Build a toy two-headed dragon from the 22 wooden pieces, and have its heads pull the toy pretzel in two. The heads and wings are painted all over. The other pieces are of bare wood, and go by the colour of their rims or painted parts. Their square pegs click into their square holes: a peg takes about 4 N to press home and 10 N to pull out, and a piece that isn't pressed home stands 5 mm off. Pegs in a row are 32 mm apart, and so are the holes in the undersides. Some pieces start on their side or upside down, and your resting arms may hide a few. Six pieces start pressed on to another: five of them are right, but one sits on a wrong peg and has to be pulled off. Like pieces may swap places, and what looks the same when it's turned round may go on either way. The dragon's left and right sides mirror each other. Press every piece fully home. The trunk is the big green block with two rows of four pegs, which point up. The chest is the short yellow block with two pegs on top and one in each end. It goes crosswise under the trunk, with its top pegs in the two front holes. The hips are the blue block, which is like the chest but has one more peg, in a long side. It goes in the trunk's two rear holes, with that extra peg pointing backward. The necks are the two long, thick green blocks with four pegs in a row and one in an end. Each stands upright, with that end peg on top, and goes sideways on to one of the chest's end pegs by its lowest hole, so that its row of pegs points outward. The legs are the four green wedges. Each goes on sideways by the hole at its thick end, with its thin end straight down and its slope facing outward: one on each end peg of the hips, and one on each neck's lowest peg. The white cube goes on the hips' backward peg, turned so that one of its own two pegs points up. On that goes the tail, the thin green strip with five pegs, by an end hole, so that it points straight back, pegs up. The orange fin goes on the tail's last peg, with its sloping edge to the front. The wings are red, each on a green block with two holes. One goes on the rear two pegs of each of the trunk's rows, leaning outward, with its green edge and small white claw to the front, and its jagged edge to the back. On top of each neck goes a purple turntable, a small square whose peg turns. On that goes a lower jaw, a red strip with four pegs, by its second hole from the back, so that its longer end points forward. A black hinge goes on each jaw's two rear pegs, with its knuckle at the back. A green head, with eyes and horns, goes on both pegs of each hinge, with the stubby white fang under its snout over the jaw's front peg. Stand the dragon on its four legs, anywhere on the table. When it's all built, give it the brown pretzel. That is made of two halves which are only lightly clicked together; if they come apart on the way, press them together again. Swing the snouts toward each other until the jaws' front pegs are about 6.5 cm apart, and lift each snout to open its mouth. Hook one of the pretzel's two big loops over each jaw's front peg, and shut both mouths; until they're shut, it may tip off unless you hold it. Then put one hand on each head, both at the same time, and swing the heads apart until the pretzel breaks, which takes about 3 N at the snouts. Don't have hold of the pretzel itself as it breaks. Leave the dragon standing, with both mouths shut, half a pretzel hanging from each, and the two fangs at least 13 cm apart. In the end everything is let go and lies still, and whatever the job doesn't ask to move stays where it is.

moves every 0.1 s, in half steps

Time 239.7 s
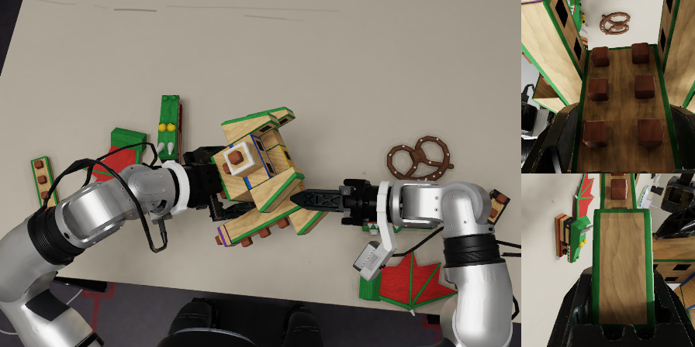C572 R512673295408537515461410482032e562652252 L498668301576559526473493596065e429649268

L502498498
L502498498
L504498496
L504498496
L504498496
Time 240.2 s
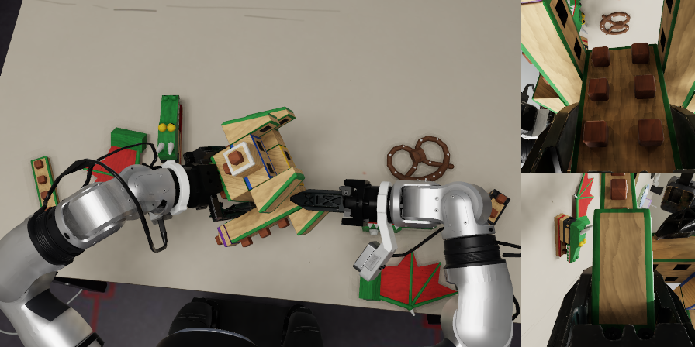C572 R512673295408537515461410482032e563652252 L498668301576559526473493596065e429649268

L502498498
L502498496
L502500496
L502500496
hold
R500500502500500500515
R500500502500500500515 L502500496
R502500502500500500513 L502500496
R495502490496494500500 L501494506
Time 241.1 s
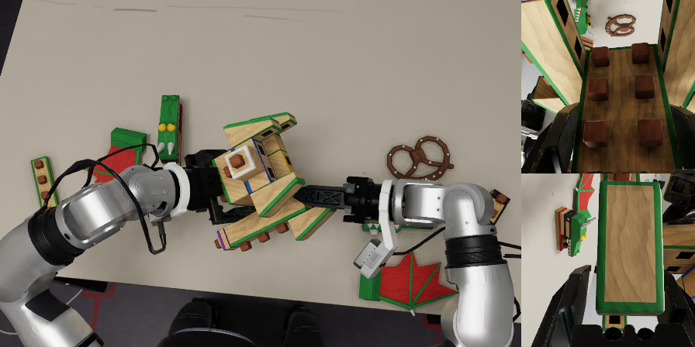C572 R513672296409536518461410481045e563652252 L498669300576560523476494597065e429649267

R495500492 L501496506
R495500494 L502496504
R496498496 L502496504
R502496500
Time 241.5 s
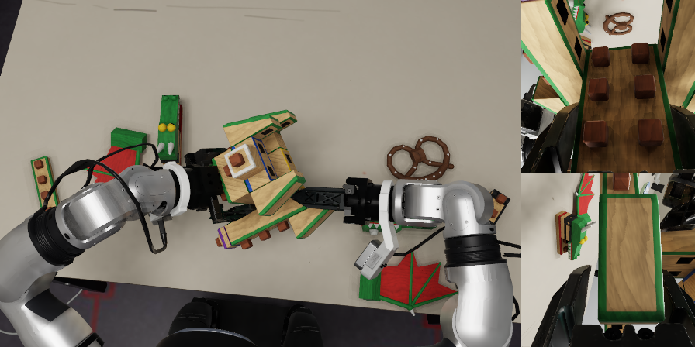C572 R513672296408536516461410482045e562652252 L498668300576560524475493597065e429649267

R509492505
R521488512
R532484517
R543486522500506500500 L500504496496498498490
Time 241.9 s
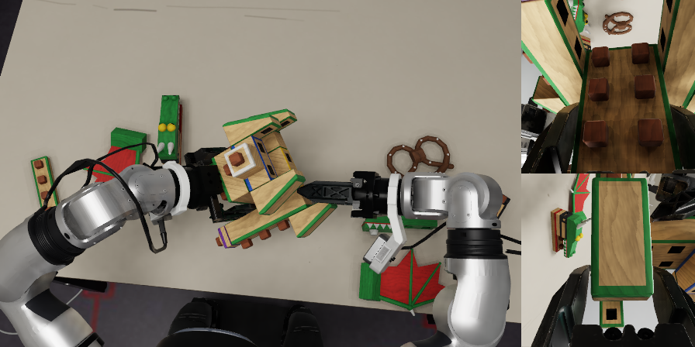C572 R515670297407535515463409481045e561652254 L498668300577560524475493597065e429649268

R549490523502512500500 L495508492492494497490
R547504523504524504500e516496478 L488522483479484494490
R541516524509534507500e533506454 L483534474469476493490
R530524521510542515500 L480540468459472490490
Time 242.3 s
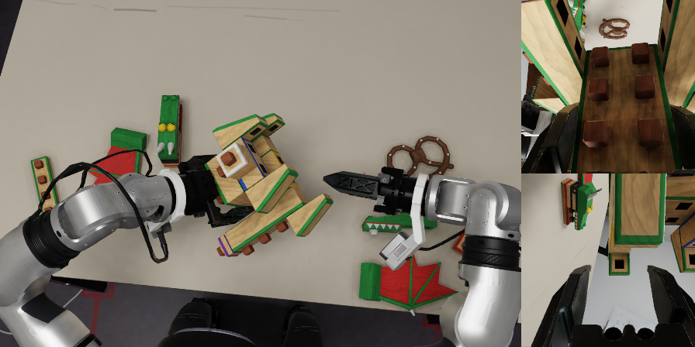C572 R525671302411533532461409484045e563652251 L496672299575560527463505593065e427651266

R516526518510542519500 L482542464457472491490
R508520519512544519500 L484540463455472489490
R506518519512546517500 L486542463453470489490
R508520519510546515500 L488540463451470489490
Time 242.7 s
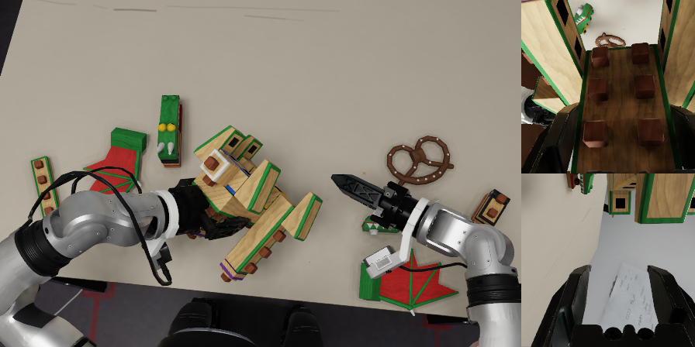C572 R528677304420523556465407489045e569655240 L492679295573562527447528580065e423653263

R510522519505546513500 L490538465451470489490
R514524521501542512500 L494534466449470489490
R518528518497542512500 L497532468449470491490
R524532516491538511500 L501528472449470491490
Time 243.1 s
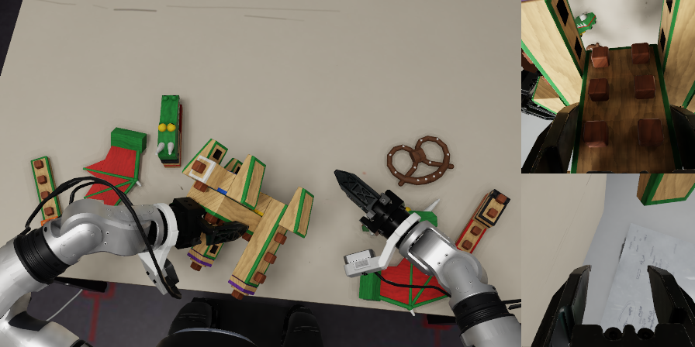C572 R530681307434517573470405496045e570655235 L491684291571565525435549558065e420654260

R527536511485536510500 L503526475447470494490
R533538509481532506500 L506522479447468494490
R535544504476530505500 L508520481447468496490
R538546498472524505500 L514516482449468495490
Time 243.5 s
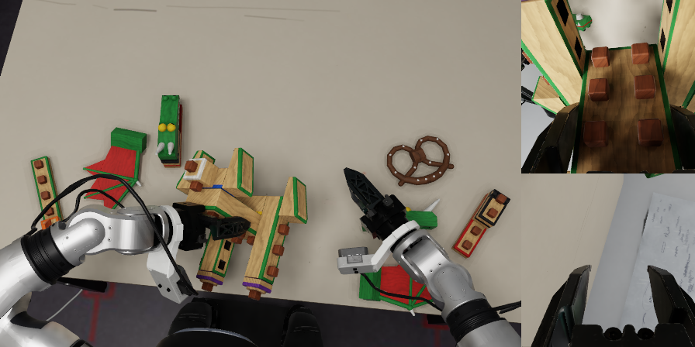C572 R534686308446522581474404508045e570656234 L490687290568570523427561531065e421655261

R537550492466522506500 L518512482449470495490
R541552486462518504500 L521508486449470493490
R544554483460516504500 L521508488449470493490e512514517
R548558475456514505500 L521506490451470491490e514516519
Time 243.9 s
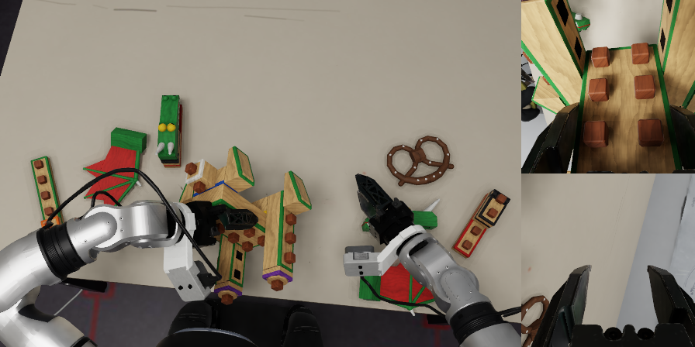C572 R540695307455538580479408532045e571655233 L493689289564575516425566493065e423655264

R547558469452514505500 L521502494453470489490
R546556461448512506500 L524498495454470487490
R543554455447512508500 L523504493452472485490
R543550449447512510500 L521508494450474483490
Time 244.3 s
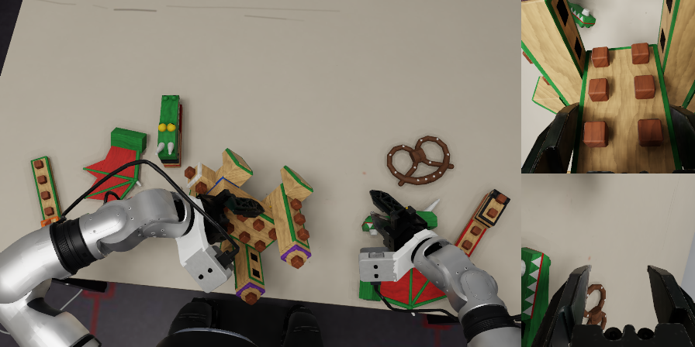C572 R547704301458559569484421559045e571655232 L496690290566575510434564461065e425657266

R540546445445512510500 L519510492450474481490
R536540442445512512500 L519512492449476479490
R531536436443512514500 L519514490451478477490
R525526435444514518500 L519516488451482473490
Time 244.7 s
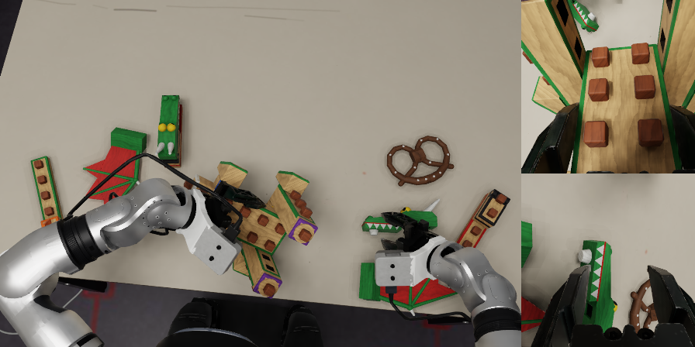C572 R553711291457576549493443582045e571655232 L498693290571570501448553433065e426661267

R523520433444514520500 L517514486453484471490
R519512432444514522500 L515512486452486469490
R515506430446514524500 L514510484452488467490
R509496431447512528500 L514512484452488467490
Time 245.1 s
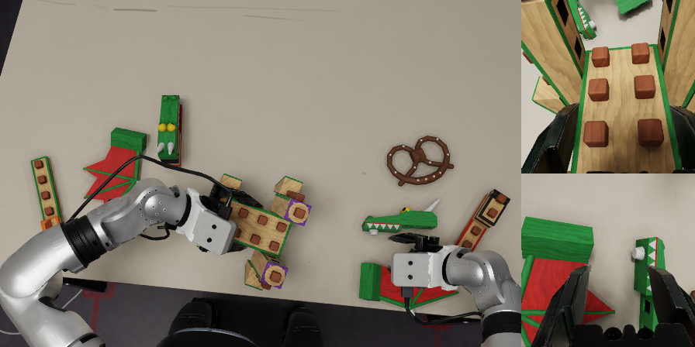C572 R555712280449582527504471596045e571654231 L498699290580560492465536414065e426666267

R505488431447512532500 L513512487452490467490
R502484441453510529500 L513514487458492468490
R500484448461510526500 L511518487465496472490
R503490468475508515500 L511510487480500478490
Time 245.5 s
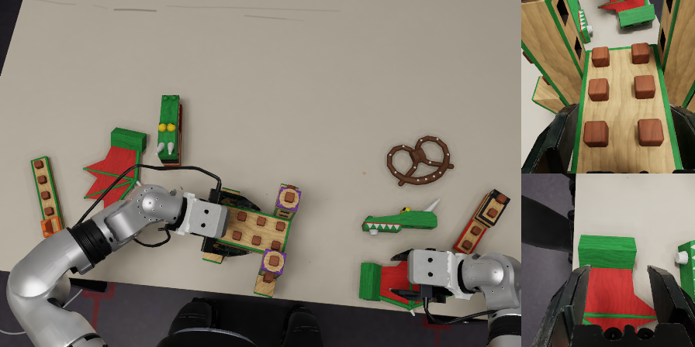C572 R554710272437577509511497599045e571655231 L499705289587548486475516404065e426672266

R506496481487506507500 L511502489492502483490
R507502489494504501500 L509490491499504488490
R507502493 L511486489501506488490
R505504493 L511484489501506490490e500512496
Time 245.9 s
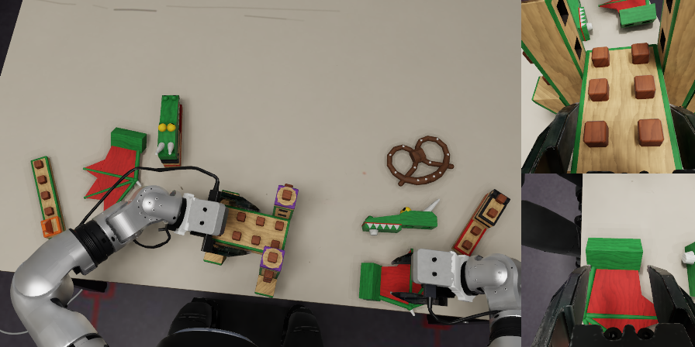C572 R554709271436576508512499599045e571654231 L498707289587546486477514404065e427674266

R505504491 L511482487503506488490
R505504493 L511482489503506490490
R504502496 L511480489505506489490
L509484489503506492490
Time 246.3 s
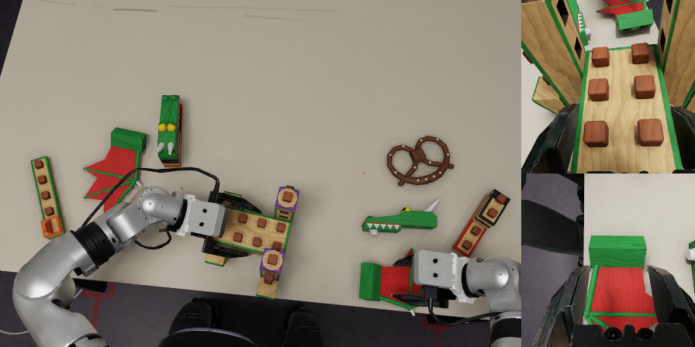C572 R555710270436576508513501599045e571654231 L499706288588544484475515404065e427675266

L507488493501504494490
L504494498
hold
hold
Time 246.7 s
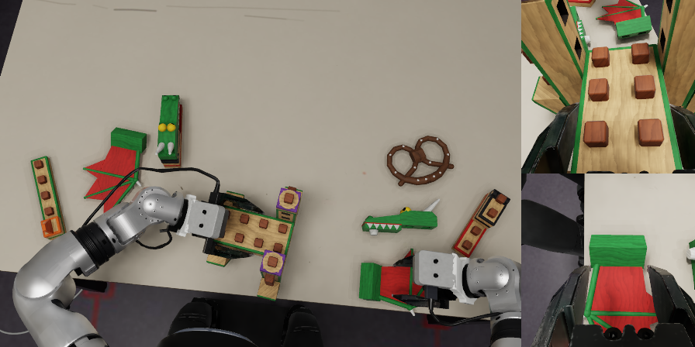C572 R555710270436576508513501599045e571654231 L500705288589543484475516405065e427675266

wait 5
L498510500500500504490
L496518500501502506490
L496520500501502508490
L494524503501500508490
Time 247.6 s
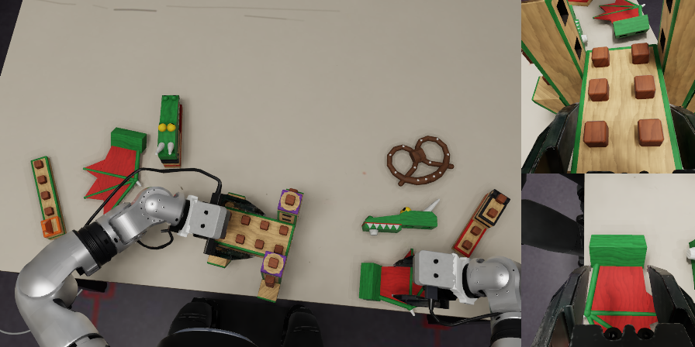C572 R555710270436576508513501599045e571654231 L500706287589543482474515405065e427676266

L494526503501500508490
L494524503501500506490
L492524501501498506490
L492522501501498508490
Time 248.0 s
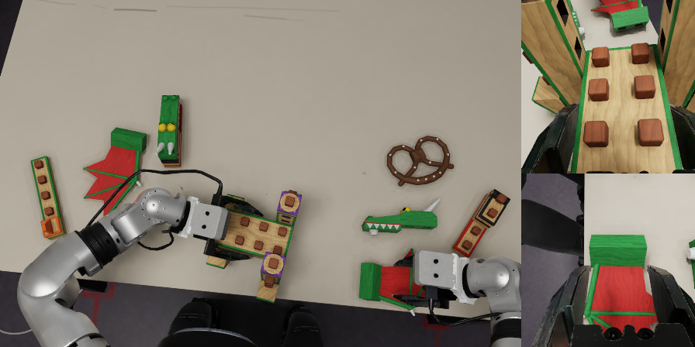C572 R555710270436576508513501599045e571654231 L500709287588545482474514405065e428677266

L492522501499498508490
L492516501501500506490
L492516501501500506490
L492516501501500506490
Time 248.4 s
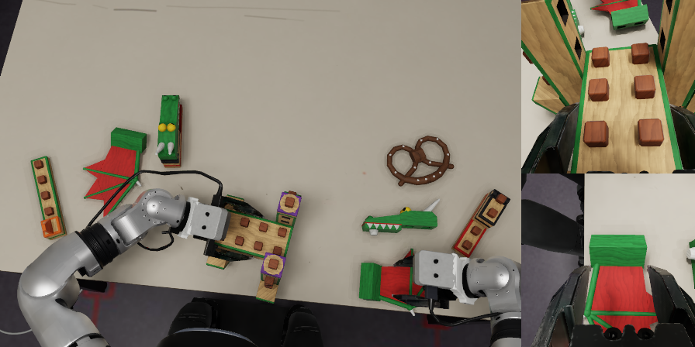C572 R555710270436576508513501599045e571654231 L500709287588545482473514405065e428677266

L492516501501500508490
L492516501501498508490
L492516501501498508490
L494514501499498506490
L494514501499500506490
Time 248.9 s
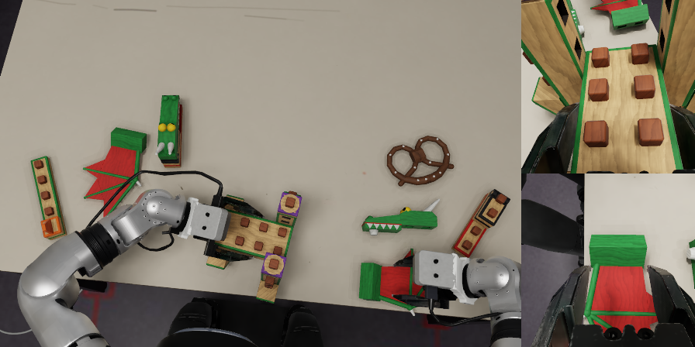C572 R555710270436576508513501599045e571654230 L500709287588545482474514405065e428677266

L494512501
L494512501
L494510501
L494510501498498504514
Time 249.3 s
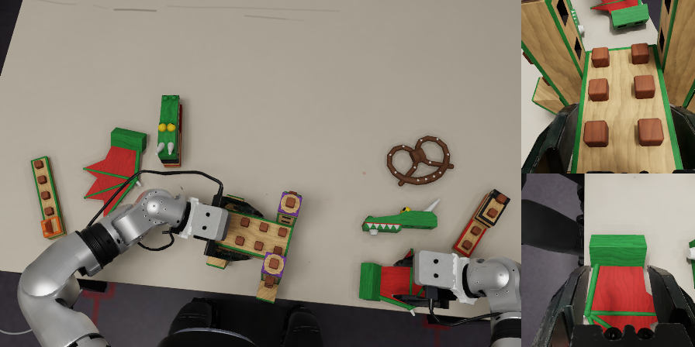C572 R555710270436576508513501599045e571654230 L500709287588545482473515405065e428677266

L494510501498498504513
L496510500498498504511
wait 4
L498492500
L494486501
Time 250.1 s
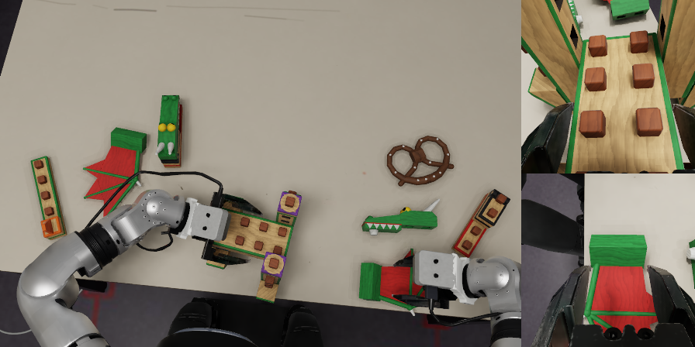C572 R555710270436576508513501599045e571654230 L498711288586548483474514404077e427677266

L486472500
L484458500
L486458500
R500502500 L490464499
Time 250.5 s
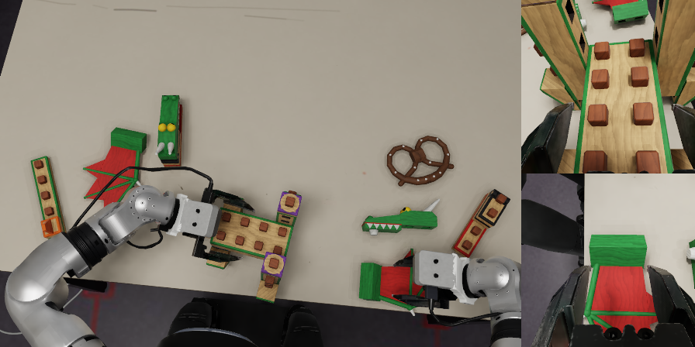C572 R555710270436576508513501599045e571654231 L495706288586548484474513404077e425674265

R504508500500500500511 L494476497
R506512501500500500511 L496480498
R508536501500500502528 L500488496
R510556501498502502523 L500494496
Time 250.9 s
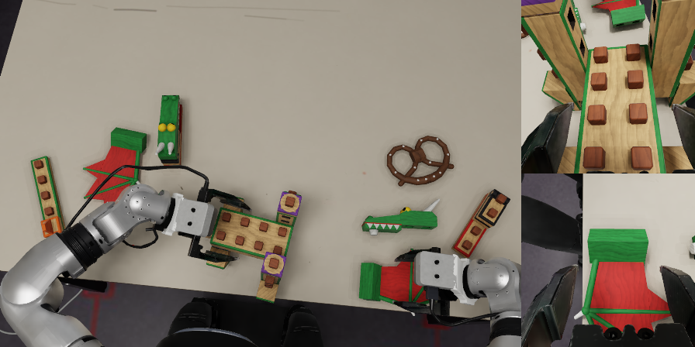C572 R556713270435576507513502599071e571657232 L494704288586548483474513404077e424672264

R504550502500502500513 L502496498
R498528504 L502496500
R496512500
R494508497
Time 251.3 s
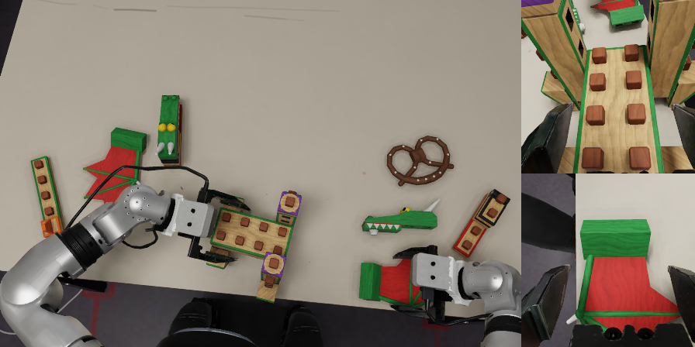C572 R556718270436576509515501599078e571660233 L494704287586548483474513404077e424672264

R496506498
R496506498
R496506498
R498504498
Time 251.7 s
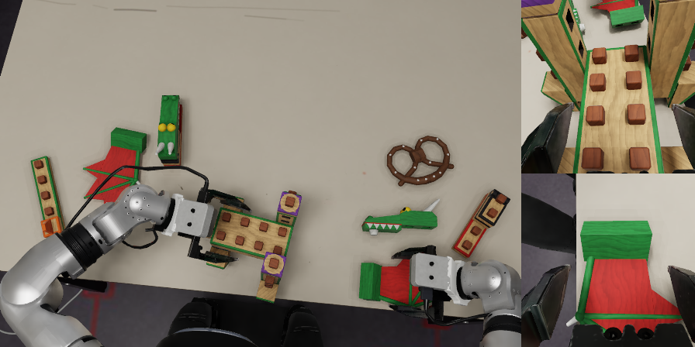C572 R556718270436576509515501599078e571661233 L494704287586548483474513404077e424672264

R498504498
hold
hold
hold
